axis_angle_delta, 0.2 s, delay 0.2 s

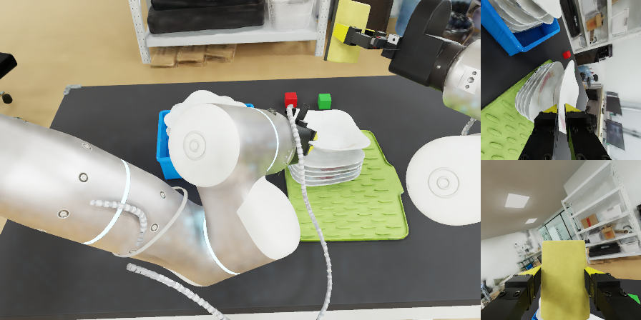R 709 -163 346, 78 63 -7, 55 -73 -41, 56. L 662 -101 144, 64 -48 -60, 44 -40 80, 8. Camera 91 32 686, 70 0 -71, -3 -100 -3

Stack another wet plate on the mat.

right position: 0.0 0.4 0.0; rotation: -0.02 -0.87 0.50 0.1; gripper: 1.5
left position: 0.1 0.0 -0.2; rotation: 0.38 -0.88 0.28 0.3; gripper: 0.0
